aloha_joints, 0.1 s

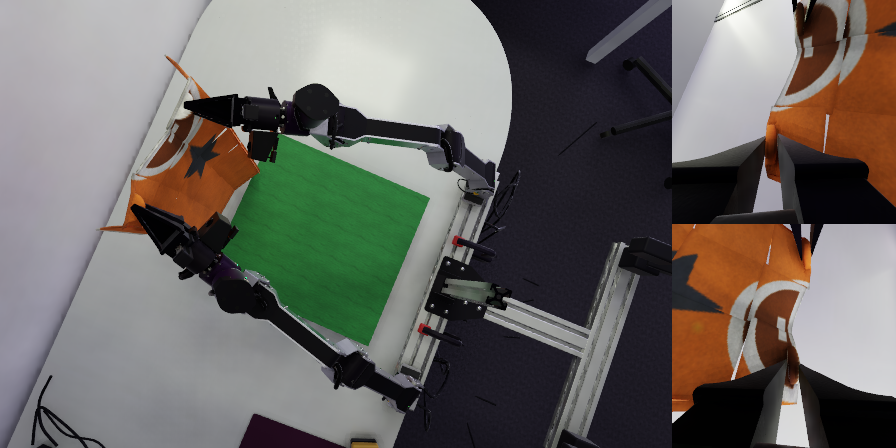R joints 18 124 136 10 -5 -106, 591 -91 560, 86 36 35, -42 15 89, 12. L joints -17 132 139 26 4 85, 603 89 559, 78 -32 54, 48 -24 -84, 12. Camera 295 61 1222, 3 -9 -100, -93 -36 1
[-0.296, 2.312, 2.433, 0.452, 0.076, 1.487, 0.13, 0.306, 2.171, 2.369, 0.167, -0.089, -1.843, 0.14]

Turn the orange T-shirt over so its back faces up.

[-0.285, 2.294, 2.390, 0.437, 0.108, 1.475, 0.00, 0.304, 2.171, 2.363, 0.127, -0.092, -1.846, 0.00]
